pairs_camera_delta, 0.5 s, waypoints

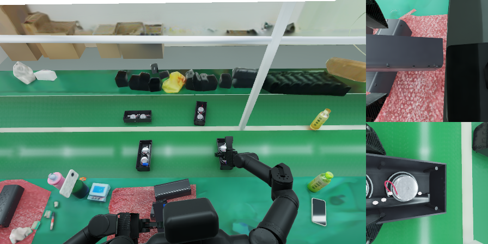R 290 222 1376, -2 6 100, 100 -1 2, 92. L -137 529 989, 40 45 80, -91 29 30, 101. Camera 1244, -1 -64 -77

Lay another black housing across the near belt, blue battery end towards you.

R: position x=+0 y=+3 z=+6 rotation rx=+0.3 ry=+0.1 rz=-0.2 grip=-41 | L: position x=+0 y=+0 z=+0 rotation rx=-0.1 ry=+0.0 rz=+0.1 grip=+1
